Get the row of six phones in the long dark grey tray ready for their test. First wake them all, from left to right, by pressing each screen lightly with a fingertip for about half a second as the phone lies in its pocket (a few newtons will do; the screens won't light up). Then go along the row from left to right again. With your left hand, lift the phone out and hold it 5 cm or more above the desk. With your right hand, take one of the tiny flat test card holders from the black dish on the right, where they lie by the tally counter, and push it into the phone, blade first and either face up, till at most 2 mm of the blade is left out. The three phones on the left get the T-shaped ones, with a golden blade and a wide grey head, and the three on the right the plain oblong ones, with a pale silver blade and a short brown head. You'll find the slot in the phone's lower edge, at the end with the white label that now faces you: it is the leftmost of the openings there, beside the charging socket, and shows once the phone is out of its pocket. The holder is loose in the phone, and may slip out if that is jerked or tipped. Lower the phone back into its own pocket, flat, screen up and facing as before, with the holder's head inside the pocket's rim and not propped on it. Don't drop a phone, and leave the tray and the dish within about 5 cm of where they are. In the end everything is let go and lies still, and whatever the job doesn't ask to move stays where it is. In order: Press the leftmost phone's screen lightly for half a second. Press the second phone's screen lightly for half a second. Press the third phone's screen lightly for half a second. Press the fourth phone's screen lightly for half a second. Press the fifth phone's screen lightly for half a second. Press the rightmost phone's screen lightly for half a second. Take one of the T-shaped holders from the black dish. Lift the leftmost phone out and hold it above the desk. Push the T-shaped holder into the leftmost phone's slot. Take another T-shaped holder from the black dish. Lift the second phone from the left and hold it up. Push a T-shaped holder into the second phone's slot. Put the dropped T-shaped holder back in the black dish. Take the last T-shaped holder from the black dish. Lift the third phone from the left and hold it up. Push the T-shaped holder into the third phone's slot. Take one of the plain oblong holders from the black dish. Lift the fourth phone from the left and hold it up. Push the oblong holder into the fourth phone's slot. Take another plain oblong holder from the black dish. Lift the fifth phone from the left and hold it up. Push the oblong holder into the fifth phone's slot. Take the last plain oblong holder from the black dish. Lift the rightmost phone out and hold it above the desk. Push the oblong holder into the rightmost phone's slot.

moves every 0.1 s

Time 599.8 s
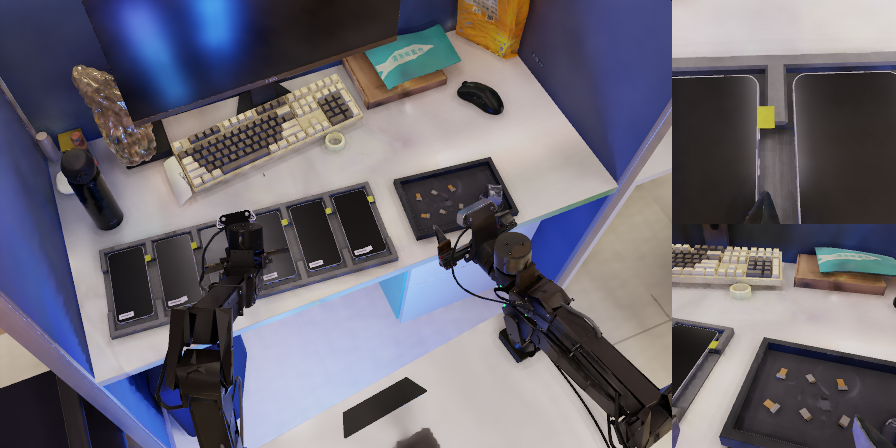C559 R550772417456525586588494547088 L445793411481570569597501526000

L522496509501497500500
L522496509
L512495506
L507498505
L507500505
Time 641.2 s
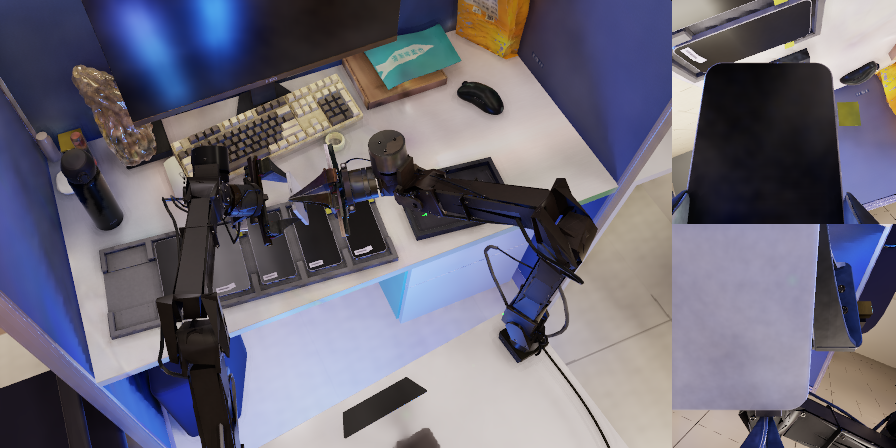C559 R472737404402515486519535408000 L474757418575555536482464592076

R500503500
R500503500
R500503500
R500503500
R500503500
R500502500
R500502500
R500502500
R500502500
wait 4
R505493497503501499500
R510485493507501499500
R512484492514501499500 L492501498501502504490
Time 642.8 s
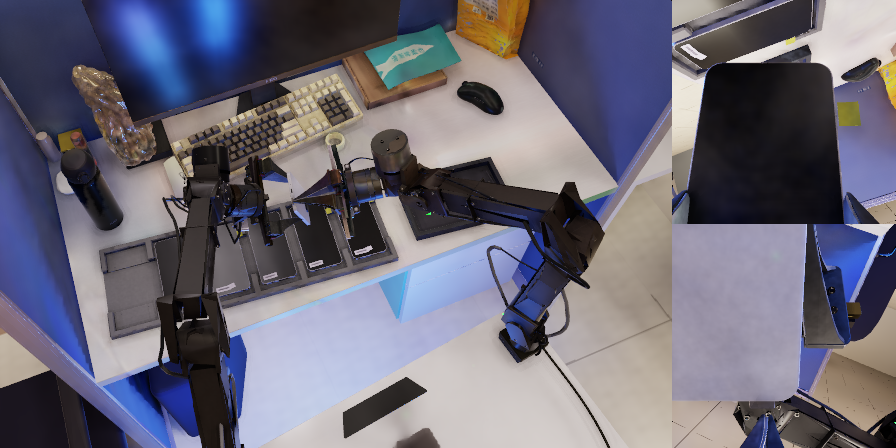C559 R474737403403520487520538410000 L474757417576554536483464592076

R511482492520501501500 L482505496503503510490
R510482493523500502500 L473512494505505515490
R510483493524500502500 L467519493504505519490
R510486495524500501500 L466520492505506521490
R512488497524499500500 L466520491505507522490
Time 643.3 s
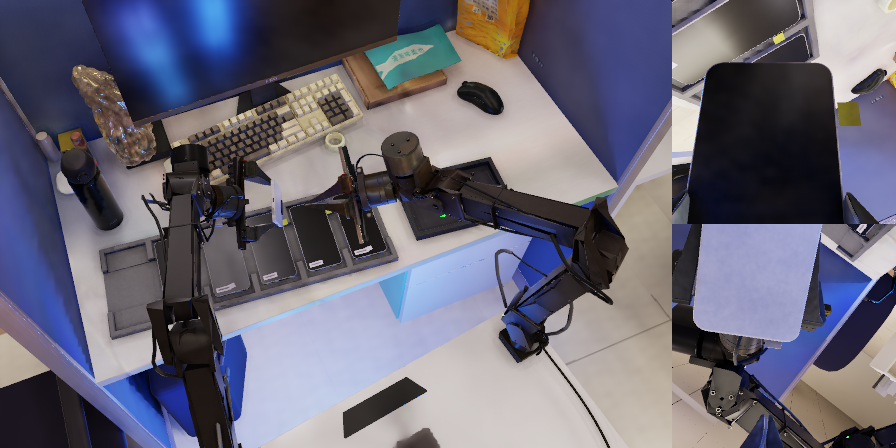C559 R480734400404527494522563426000 L463758415568564535499453588076

R516495504522497497514 L467519491505507522490
R520500509520494494505 L466517491505507522490
R522505515516492491500 L466516490505507521490
R523508516513490489500 L466514489505507521490
R515505511509492493506 L476511492503504515490
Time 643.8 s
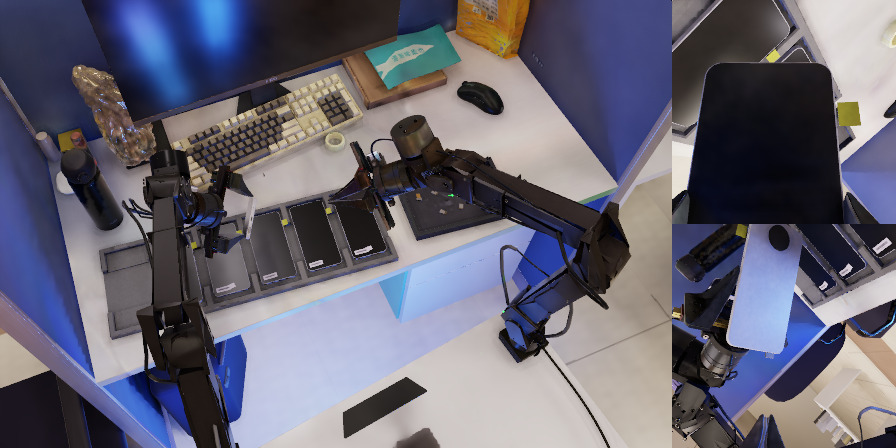C559 R490740406411546493541571443001 L449762411554576536521446582076

R515507511508492493508 L476512492503504515490
R518508515509491491507 L473513492504505518490
R514505513507493494500 L476511494503504516490
R515508512507492493500 L473511494503504516490
R517509516508490491500 L470512492504505518490
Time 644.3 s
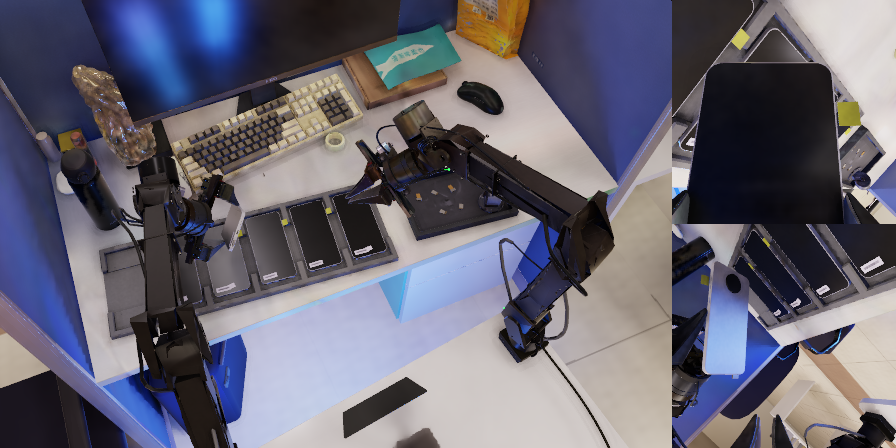C559 R498747412422561487559566453007 L441765408543582538537445575076

R514506514508492493500 L475511494503504516490
R515509513508492492507 L473510495503504516490
R518511519510492490507 L470511493504505518490
R514508517508494493500 L475510493502504516490
R515510516508493492500 L472510494503503517490
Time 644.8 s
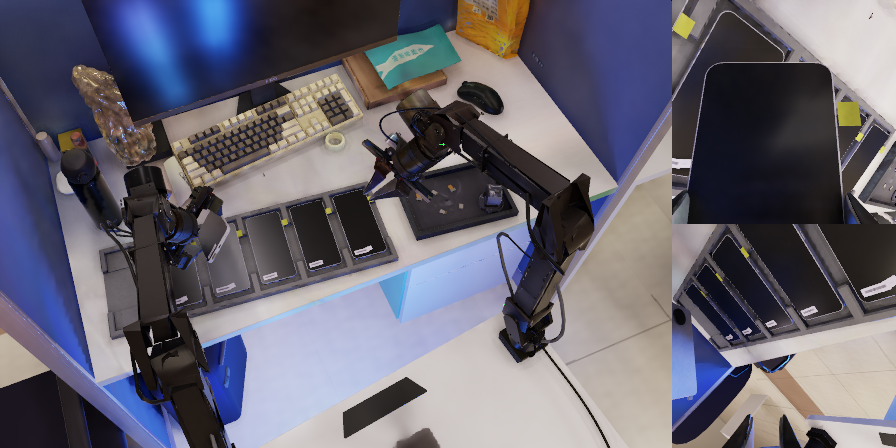C559 R507755418436575484575556465014 L432767405531585542552448567076

R518512520510492490500 L469511493504505518490
R515509517508494492500 L474509494503504516490
R515510517508493491507 L471509494503503517490
R517512521510492490507 L469510493504504519490
R514510518509494492500 L474509494502503516490
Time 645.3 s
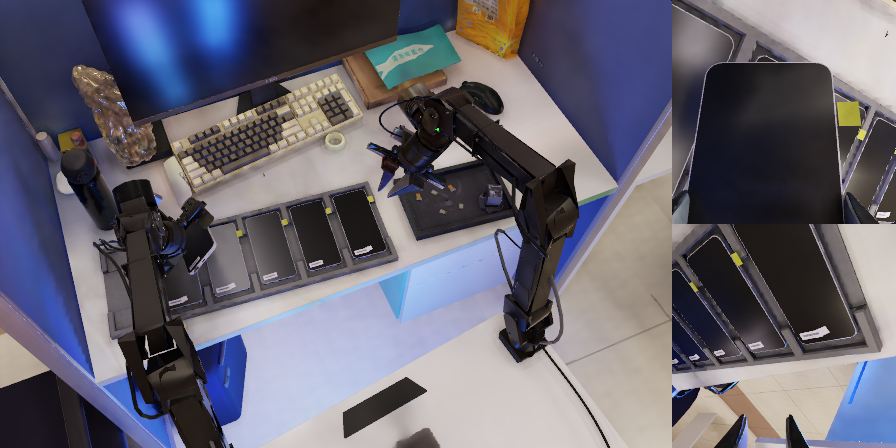C559 R516763425453587485587543478020 L423770403519586547567453558076

R515510519508494491500 L470510494503503517490
R518513522509492490500 L468512493504504519490
R515511519508494492500 L473510495503503516490
R514513518508494492500 L471510496503502516490
R515516521509493491500 L470513494503503517490
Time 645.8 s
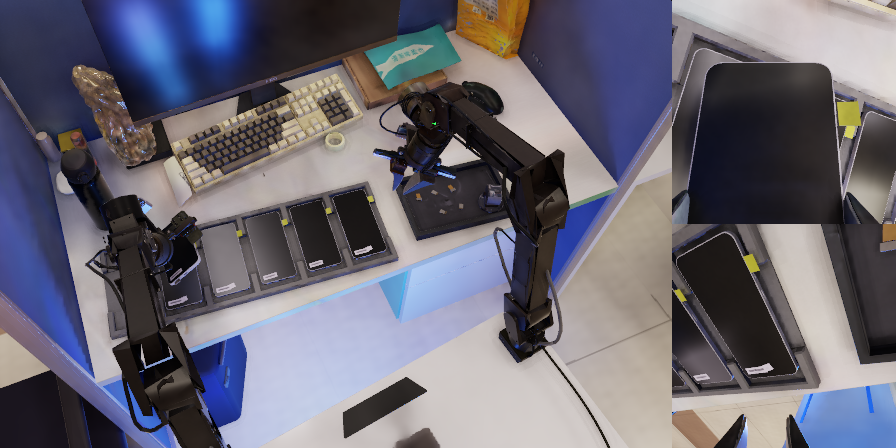C559 R524771432470595488595529491020 L414774400508584553578461549076

R514516521509494491500 L472513494502503517490
R514518521509494492500 L470513494503502517490
R514523522509494492500 L470513495504503517490
R514525522508494491500 L471514495503503517490
R513525522509494491500 L467516494504503519490
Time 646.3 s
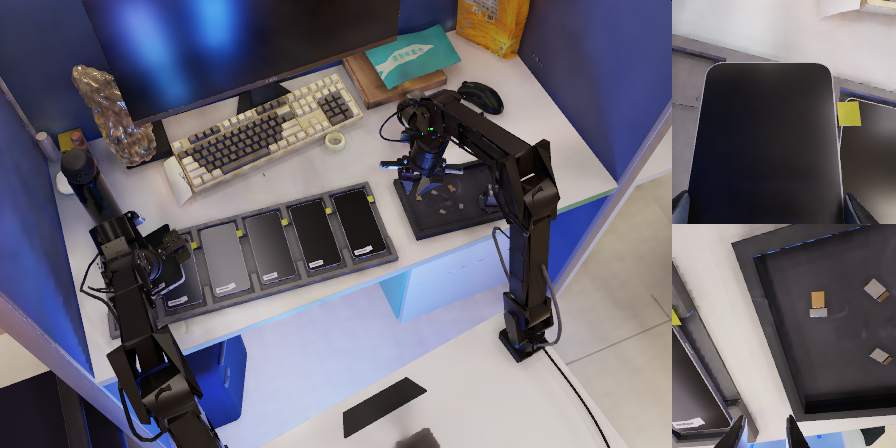C559 R533784438488599493599512502020 L405780398498581559588473540076

R512524522509495492500 L466517493504503520490
R509518519508496495500 L470512495503501517490
R506512516507497497500 L472510496503501516490
R503508514506498498500 L474511496503502515490
R503508513505498498500 L475512495502501514490
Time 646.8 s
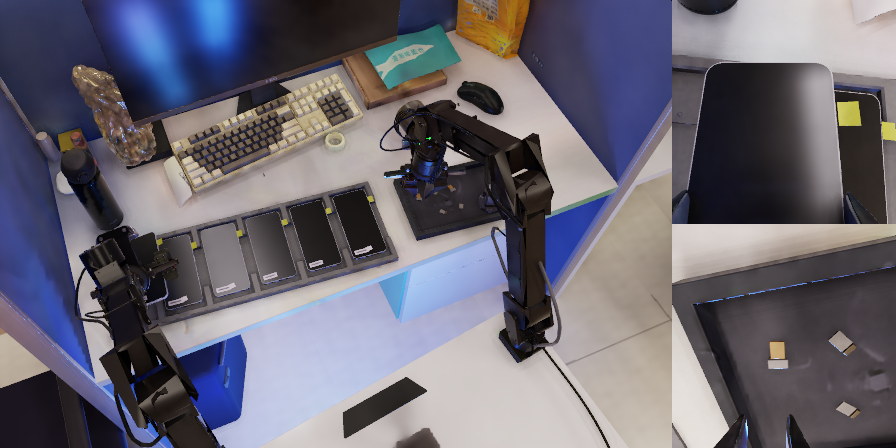C559 R538793442498600498600502509020 L395785395488574566594487532076

R502506512505499498500 L478510496502501512490
R500501510505499499500 L482510497501500510490
R498498509504500501500 L484510497501500509490
R497497507504500502500 L485509497500499508490
R497497507504500502500 L485508497500499508490
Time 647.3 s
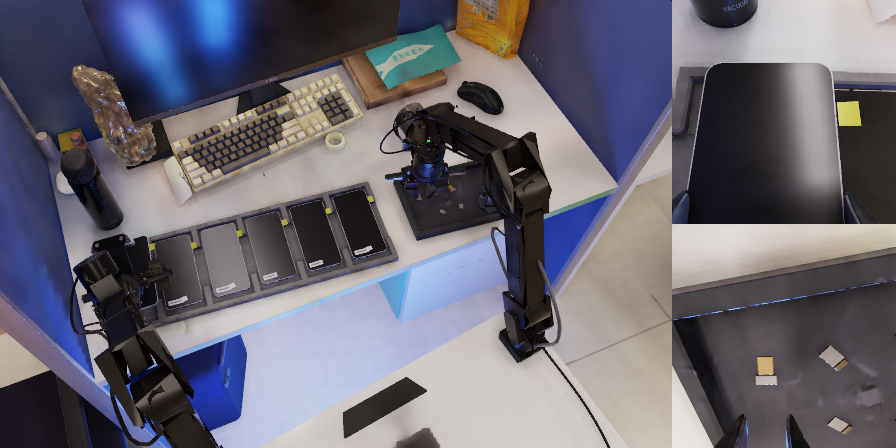C559 R539795443501600499600499510020 L391788394484570570596494528076

R497496507503500502500 L486508497500499508490
R496495508504500502500 L486509496500499507490
R497496506503500501500 L488508497499498506490
R498497504 L490506498498497505490
R499497502 L491505498498497504490
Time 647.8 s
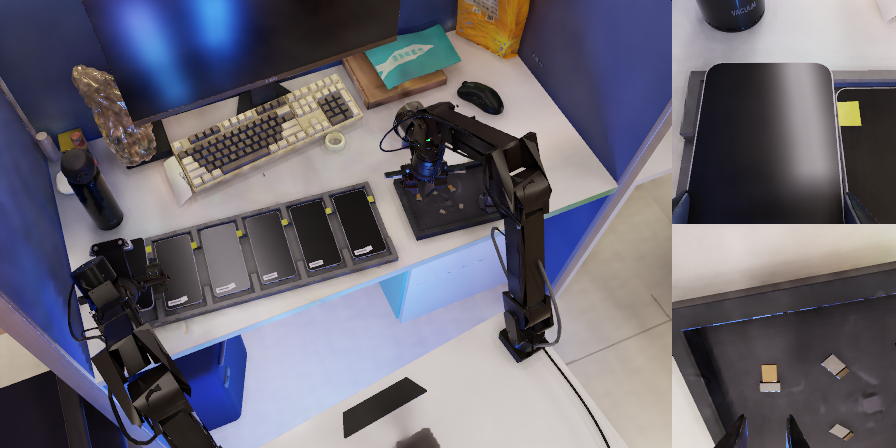C559 R538794445500600501600500510020 L389789394483568571597497526076

R499498501 L491505497498497504490
L492505498498497504490
L492505498498497504490
L493504497498497503490
L496503498
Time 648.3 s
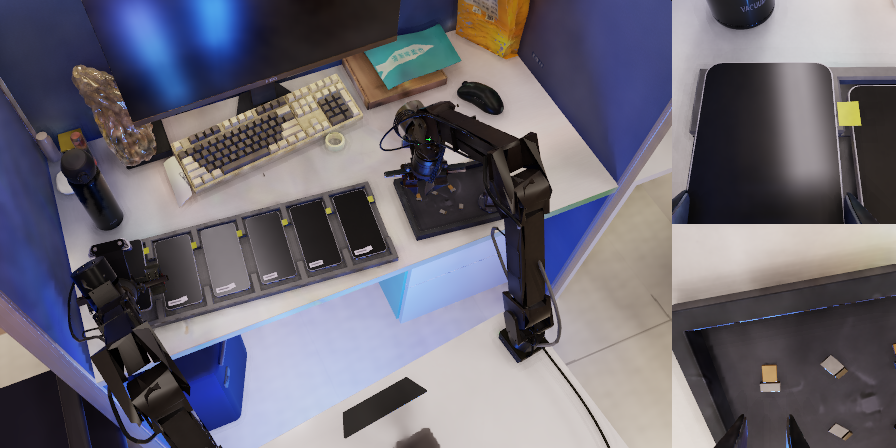C559 R538794445500600502600500510020 L387790394479568570596500528076

L498501499
hold
hold
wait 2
L499505500
L498511500500499501490
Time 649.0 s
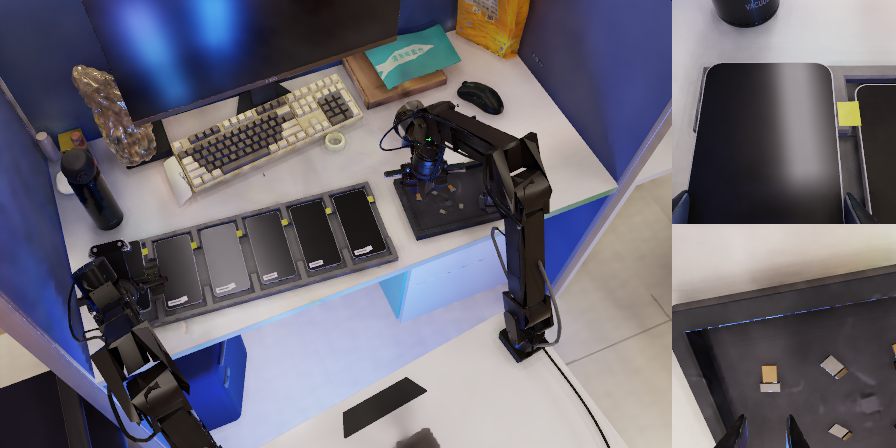C559 R538794445500600502600500510020 L387792393478568570596501529076

L499513500
L499511501
L499506502
L499505501
L500506500
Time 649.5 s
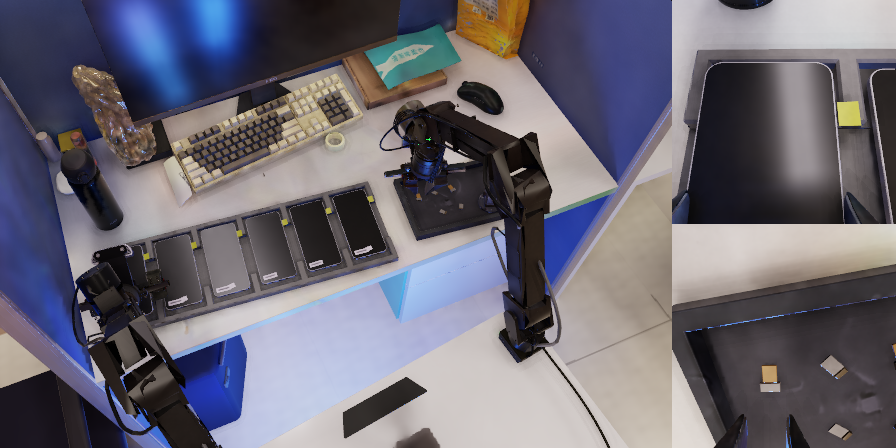C559 R538794445500600502600500510020 L386796393477568569596502529076

L500505500
L500504501
L499503501
L499504500
L500503500
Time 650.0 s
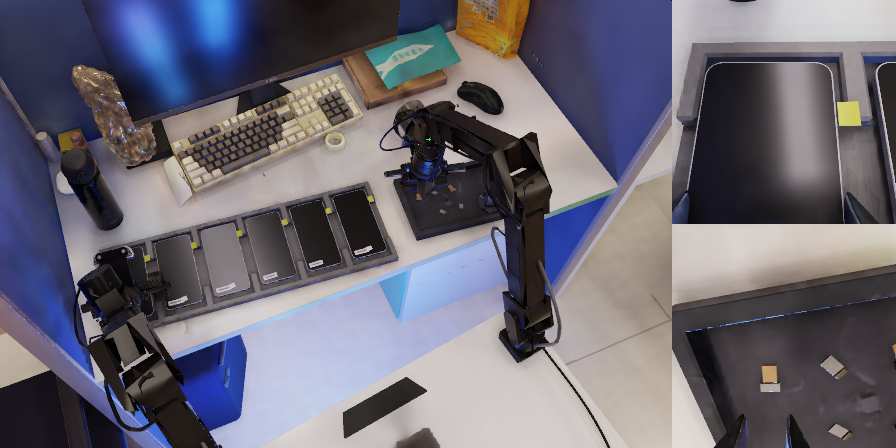C559 R538794445500600502600500510020 L386798394477568569596502529076

L501502500
L501502500
L500502500
L500502500
L500502500
L500502500
L500502499
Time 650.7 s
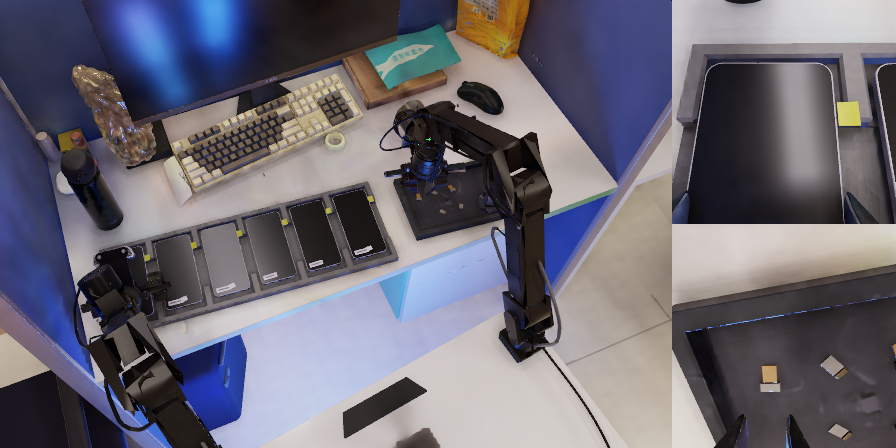C559 R538794445500600502600500510020 L386798394477568570596502529076

L501502499
L501502499
L500502499
L500502499
hold
L500501499500500500514
L500502499500500500511
L501501499499500500508
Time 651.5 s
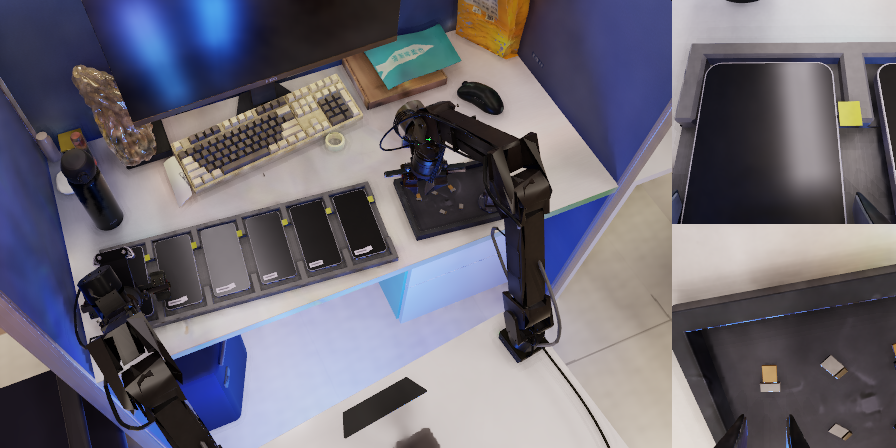C559 R538794445500600502600500510020 L386799394477568570596502529086

hold
hold
hold
L500495500
L500490500
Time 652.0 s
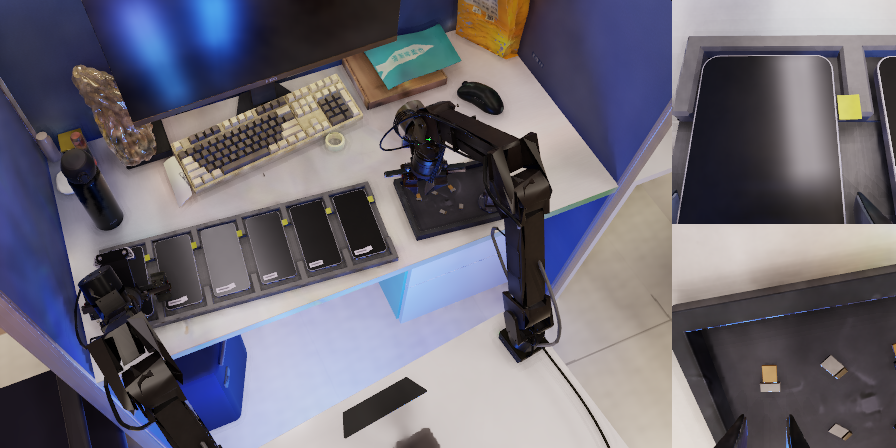C559 R538794445500600502600500510020 L386799393477569569596502529086

L501480501
L502473502
L516478506
L530487508500500499500
L527495506
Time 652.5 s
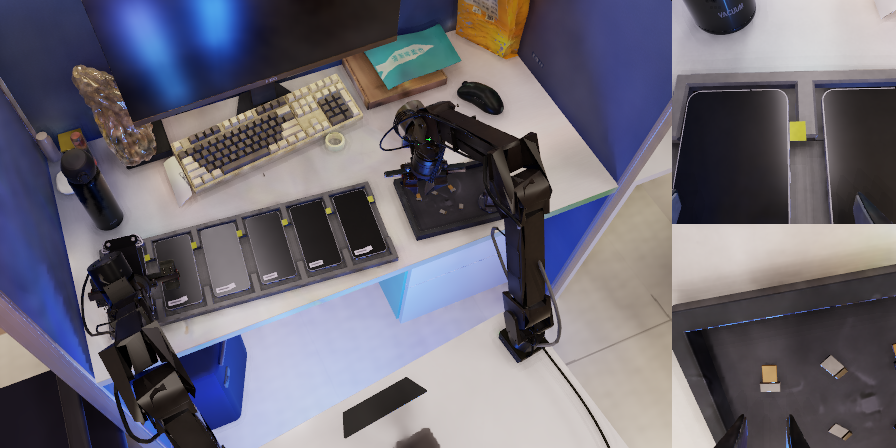C559 R538794445500600502600500510020 L394790396478568570596503527086

L523499505
L522500505500498498500
L525499507
R500506501 L519498506
R501510501 L513498505
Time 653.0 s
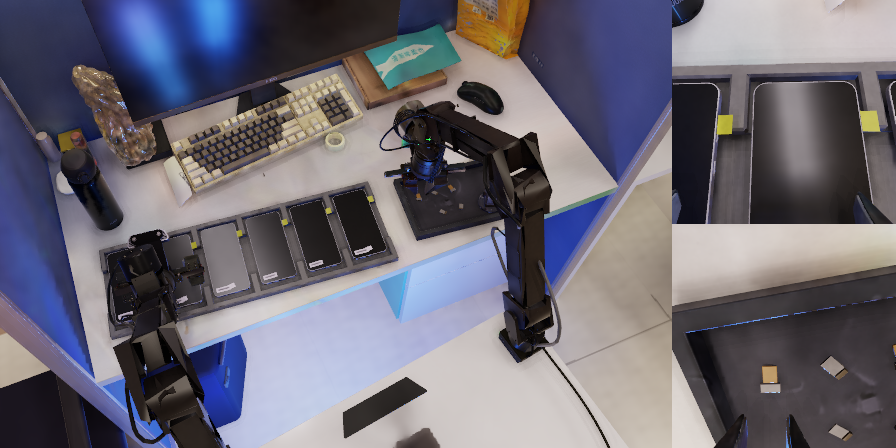C559 R538794445500600502600500510020 L405791399480569569596501527086

R500512501 L511499504
R500512501499499501500 L509499503
R500510501 L507498503
R500510501 L505499503
R499510500 L504501503
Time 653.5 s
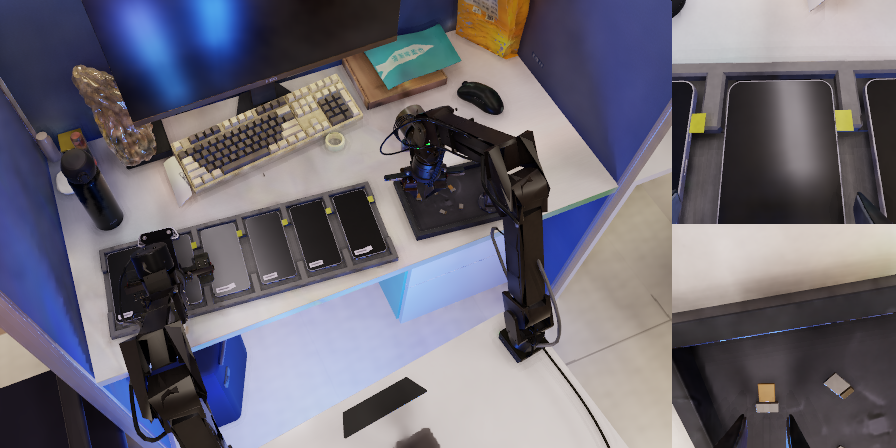C559 R538798446500600502599500510020 L409791400479569569596501527086

R499510500 L504503503
R499509499 L504504502
R499507499 L502504501
R499505499 L500503501
R499503500
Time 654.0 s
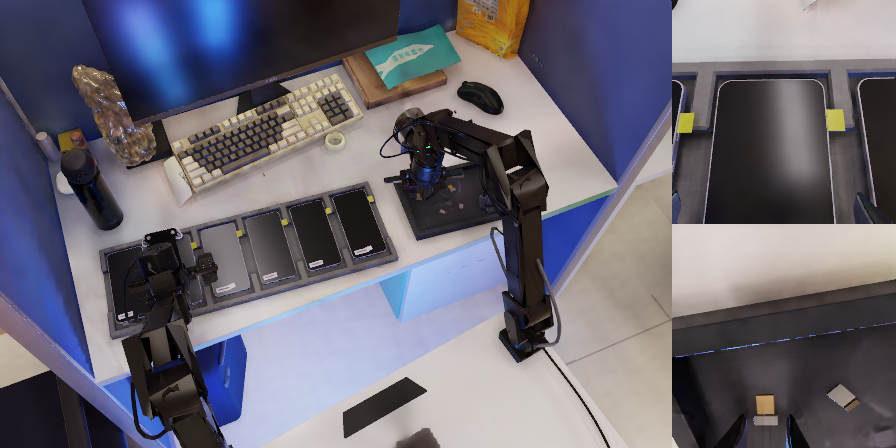C559 R538800446499600502599500510020 L410792400479569570596502528086

R499503499
R499503499
R499502500
hold
hold
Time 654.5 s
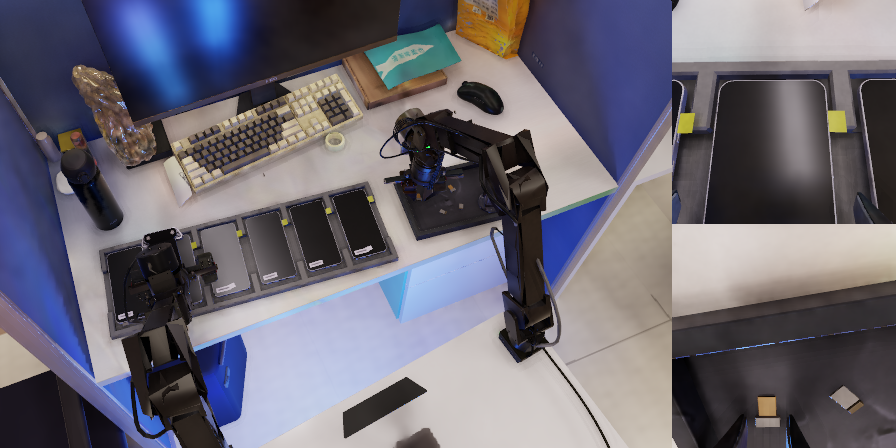C559 R538800446499600501599501511020 L410792400479568570596501528086

hold
R500502500
R500503500
R500503500
R500502500
R500502500
R500502500
R500502500
R500502500
R500502500
R500502500
L501505500499499498500
R500501500 L501510500
L501511501
L500509501
L500509501
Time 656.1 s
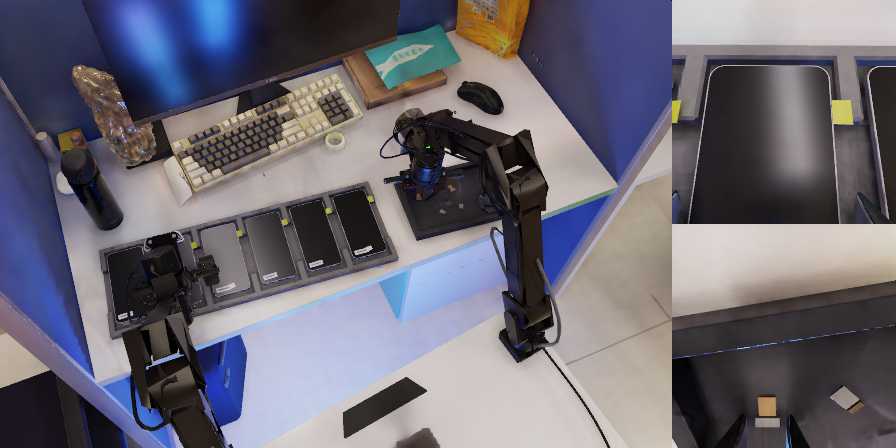C559 R538800446499600501599501511020 L410797400479570569596500529086

L499510501
L499507501
L499503501
L500501501
hold
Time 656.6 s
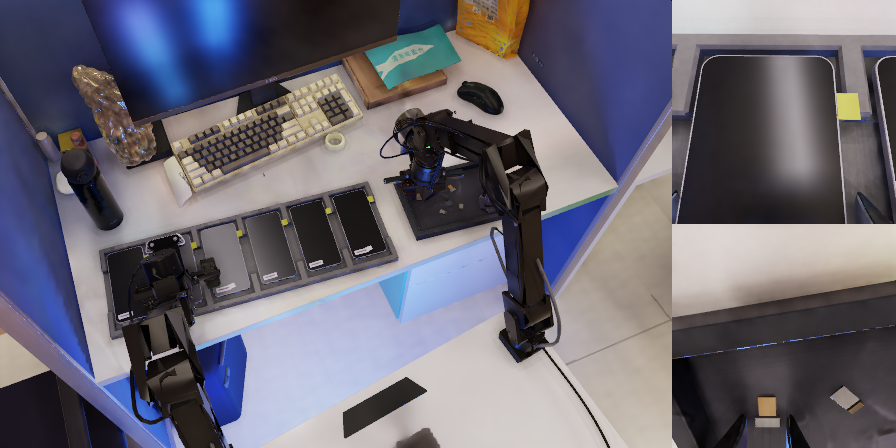C559 R538800446499600501599501511020 L410799401479569569596500529086

hold
hold
R500501500500500500480 L500500500500500499476
R500501500500500500480 L499500500500500499476
R498501500500500501490 L500500500500500500487
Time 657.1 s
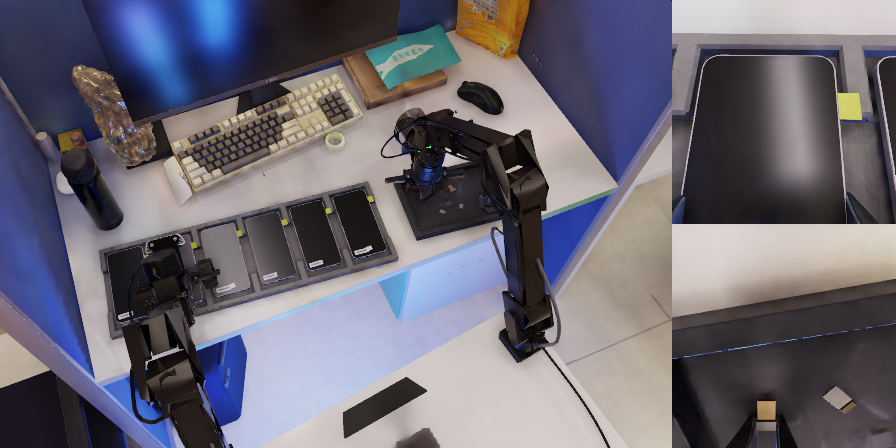C559 R539800446500600501599500510011 L410799401479569569596500529076

R498501500501500500490 L500500500500500500487
R498501500500500500490 L500500500500500500487
R498498500 L500496499
R499495500 L500491499
R499490500 L500484499
R499485500 L500477500
R500481499 L499471503
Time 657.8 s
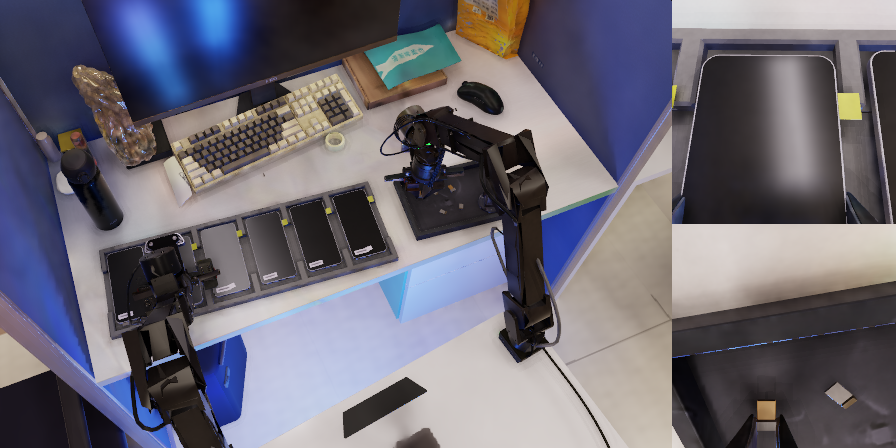C559 R538798446499600501599501510011 L411796399480572567596500529076

R500479498 L498469504503500501490
R501484498 L498478503
R501490498 L499487503
R501493498 L499492503
R501493499 L498491504
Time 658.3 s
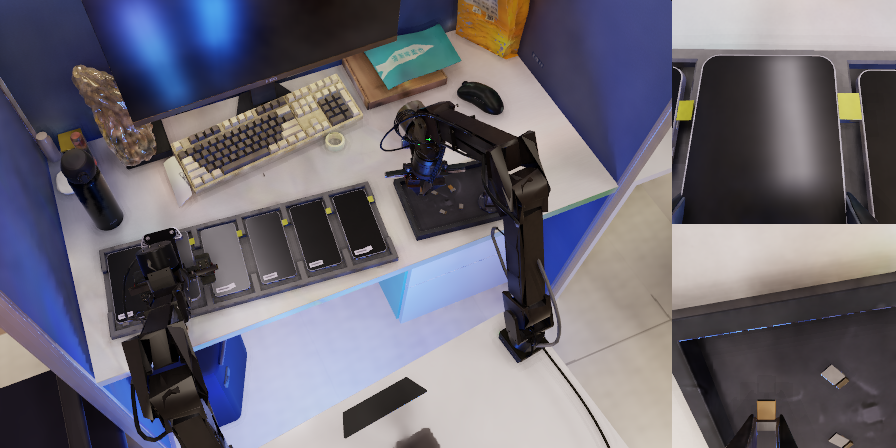C559 R538795446499600501599501510011 L411792399480572567596500529076

R500493500 L498490504503500501490
R500493499 L498490505503500501490
R501495500 L498492504
R501497500 L499494503
L500497502
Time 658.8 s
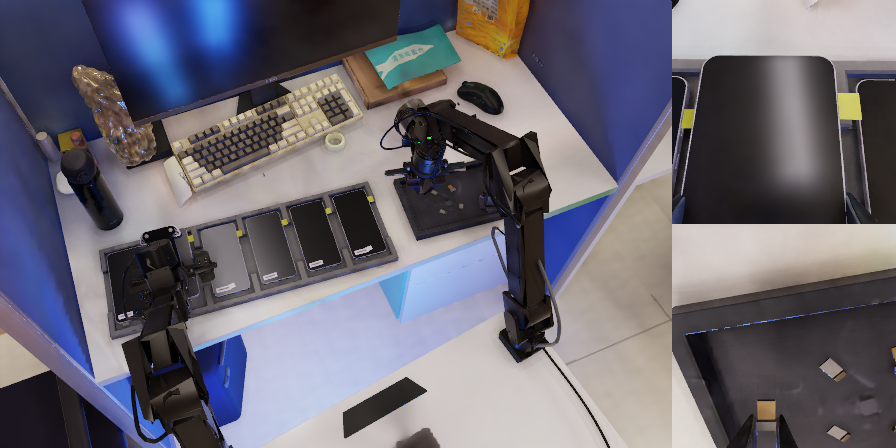C559 R538794446499600501599501510011 L410790400479571568596500529076

L500498502
L499498501
hold
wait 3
R493488494499502504490 L510492503497497493490
R487476489497503508490 L518484505494494486490
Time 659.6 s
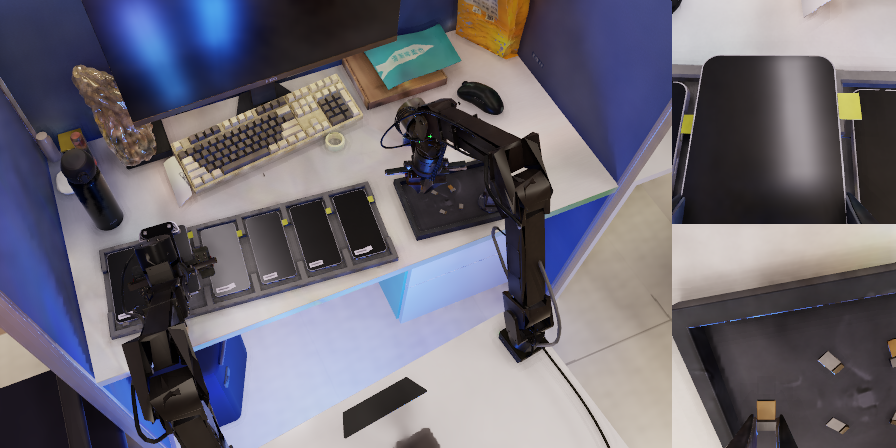C559 R537791445497600501600502509011 L412787402481572567595496532076

R482469485496505511490 L522482504493493483490
R481470483495506511490 L522488499492493483490
R484475484494505510490 L518494496491494486490
R482475484494505511490 L519493497491494486490
R480474482494506512490 L519492499491494485490
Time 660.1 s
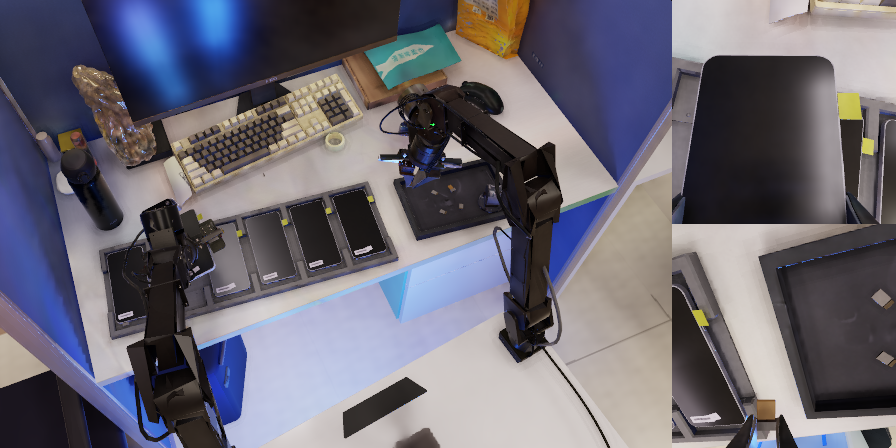C559 R529777439481598496598519501011 L420777405491579560588478542076

R483477484495506510490 L518496498492495486490
R480477483494506512490 L520497498491494484490
R478477481493507513490 L522495499490493483490
R482482485494505511490 L518497498491495487490
R480482484494506512490 L520498497491495485490
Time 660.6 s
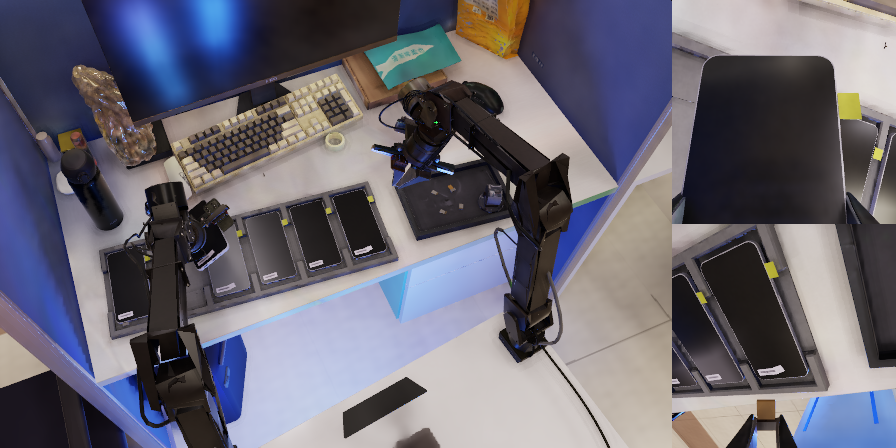C559 R521766431464593492593535491011 L428771407504585553577464552076

R477481481493507514490 L522499498489494482490
R473478479493508516490 L527498500489493479490
R471478479493508517490 L529499499488493479490
R471477479493508517490 L529500499488492479490
R471477480492508517490 L528500499488492479490
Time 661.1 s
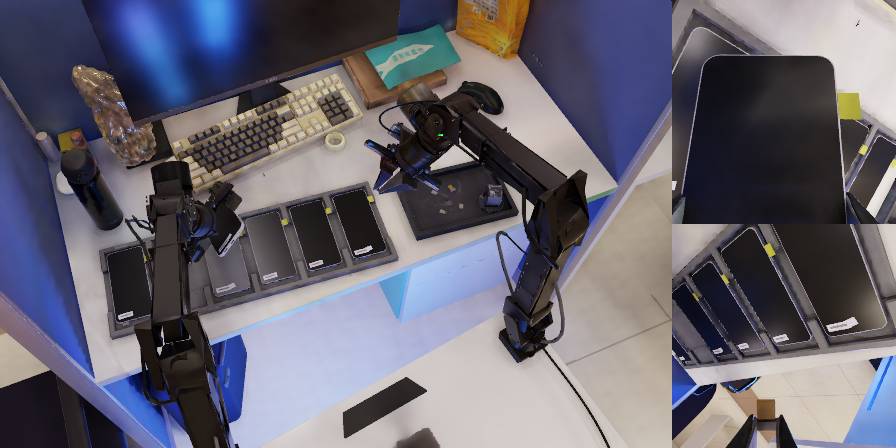C559 R510756421443581490581554476011 L438767410523586545557451565076

R471477480492508518490 L529499499488492478490
R471477480492509518490 L529499499488492478490
R471475481493508518490 L529498499488493478490
R471474481493508518490 L529498499488493478490
R471475481493508517490 L529497499488493478490
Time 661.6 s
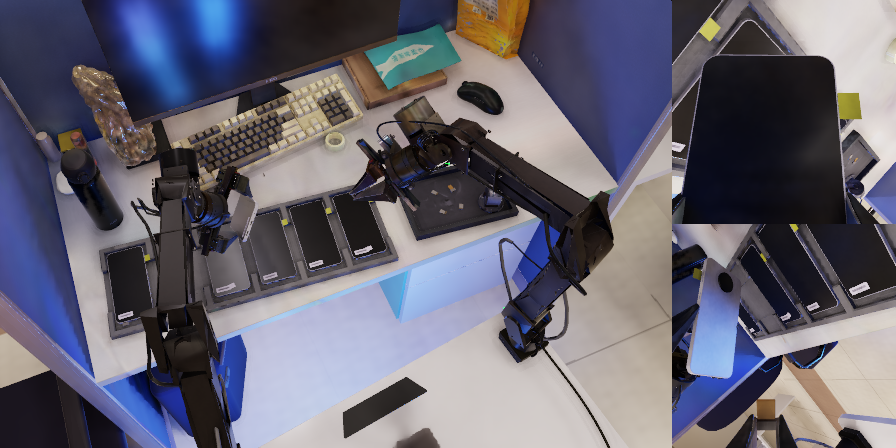C559 R498745411423563492560569460011 L449764413544581539531446578076

R471474481492508517490 L530496500488493477490
R471474482492508518490 L530496500488493477490
R472474483493508518490 L530496500488493477490
R471474485494509517490 L530495500488493477490
R472476487494508516490 L528494501489494478490
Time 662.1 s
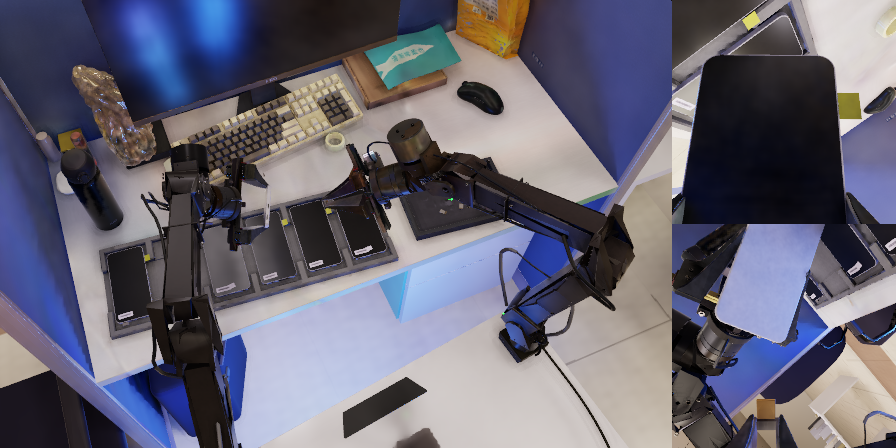C559 R486735401409542497536576446011 L461760416562569536504451587076

R481483494496506512490 L521496500492496484490
R482490500497504510490 L520497500492496485490
R480494502498503509490 L521497500491496484490
R480496501498501508490 L520497499492497484490
R485499504499500506490 L518497498493498486490
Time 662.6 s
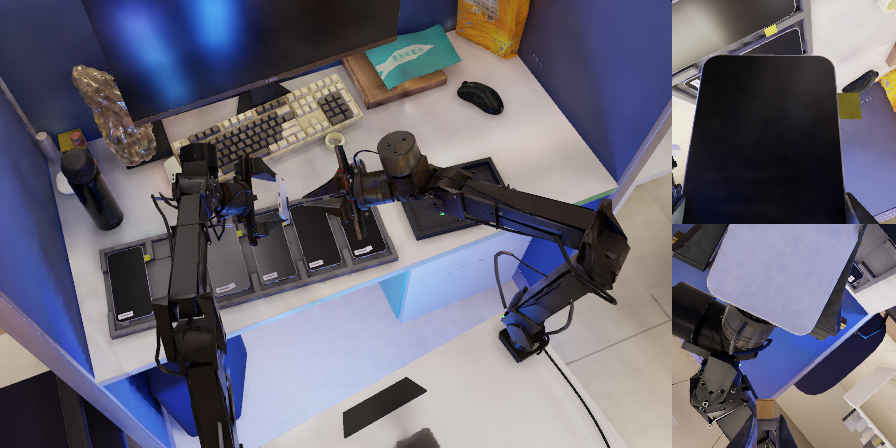C559 R478732400405530500524577441011 L468758418571559537488458590076

R489501506500499504490 L515498498493498488490
R491503505 L514497497494498489490
R494501502 L511498496495500492490
R494499501 L510497495497501494490
R493499501500499503490 L510496495498502496490
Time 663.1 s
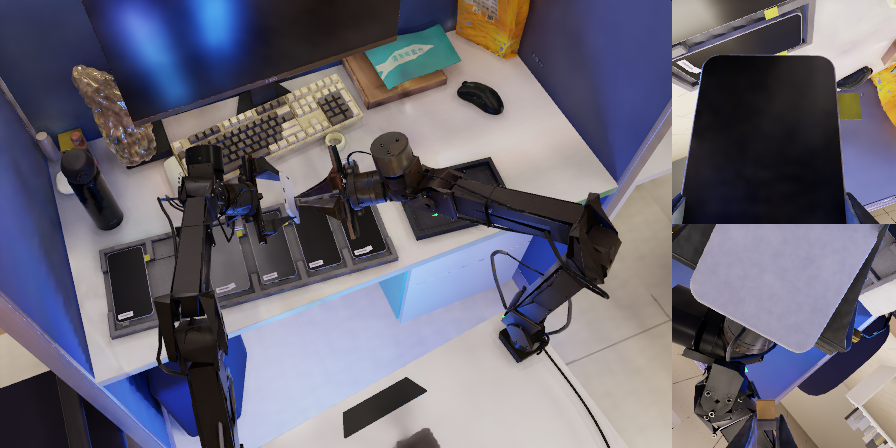C559 R475734402404529500523577440011 L471758419574555538481463591076

R493500501 L511497495498502496490
R494500501 L511497495498502496490
R494500501 L509497495498502497490
R494500500 L508497494497502497490
R495499500 L507498494497502497490
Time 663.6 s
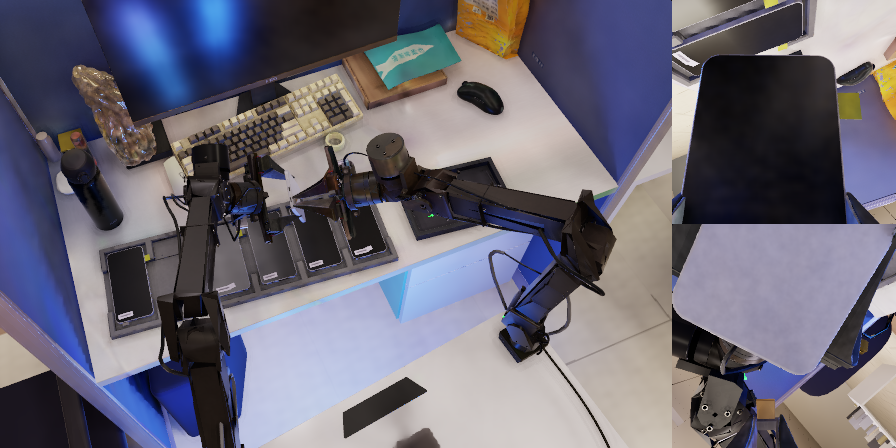C559 R474735402404529500523576439011 L474757420575554537481463591076

R497498500 L505499494497501497490
R497497501 L504499494497501497490
R497497501 L504499494498502497490
R497498501 L504499494498502498490
R498498500 L504499495498502498490
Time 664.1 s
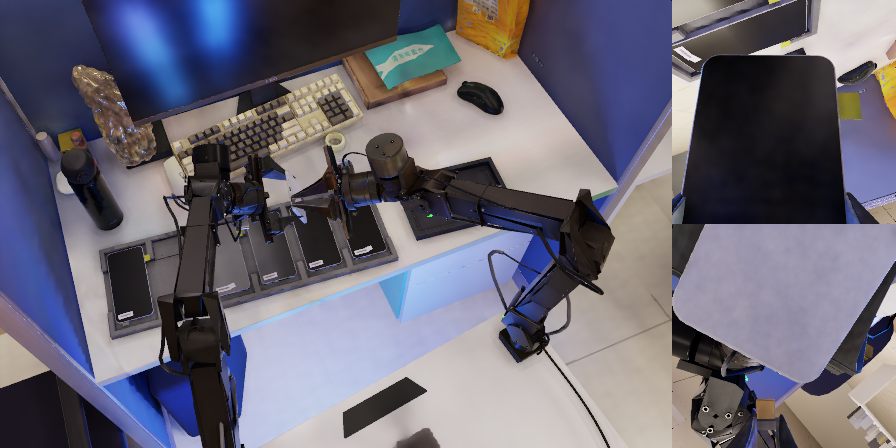C559 R473735403404527500522577440011 L474757419576554536481465592076

L503500496
L502499498
hold
hold
hold
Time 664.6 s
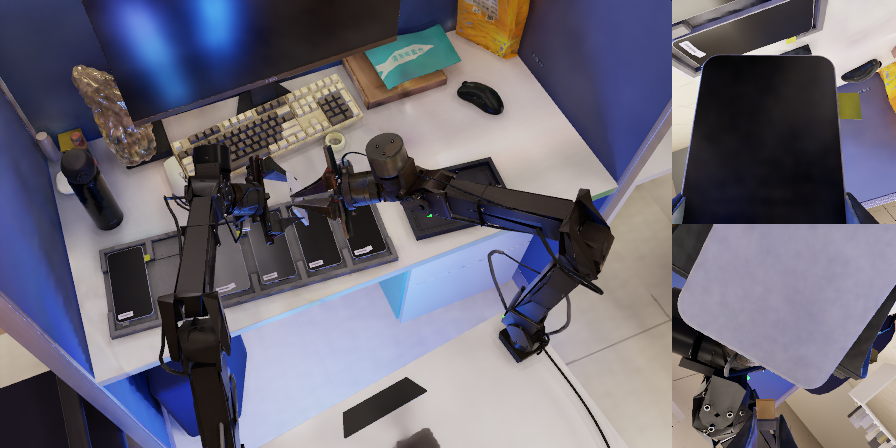C559 R473734403404527500522577440011 L475757418577554535481466592076

hold
R499502501498498501490
R498504501496497502490
R499504501497498501490
R500504502
R500504502
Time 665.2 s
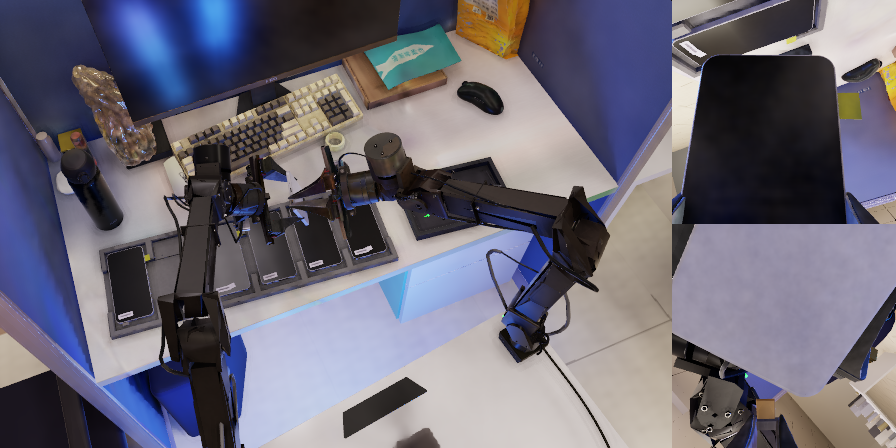C559 R472735402403525496522576438011 L475757418577554535482466592076

R500504502
R501504502
R501502501
R501502501
R501502501
R501502501
hold
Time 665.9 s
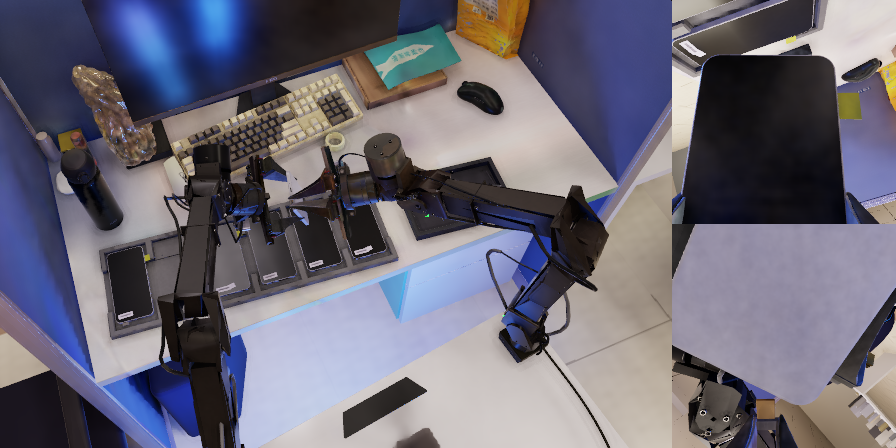C559 R472736403403525496522575438011 L475757418577554535482466592076

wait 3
R500502501
R501504502500501501490
R500503501
R500502501
R499503501
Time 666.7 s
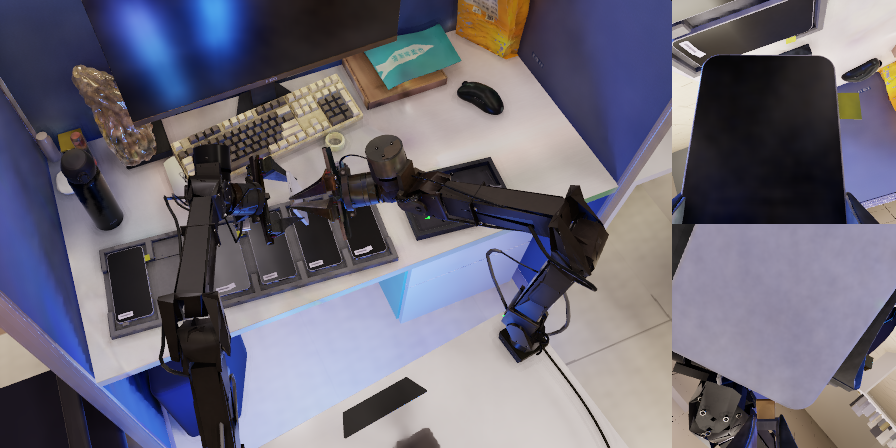C559 R472737403403524496521576438011 L475757418577554535482466592076

R498503501
R498503501
R498503501
R498503501
R498501500
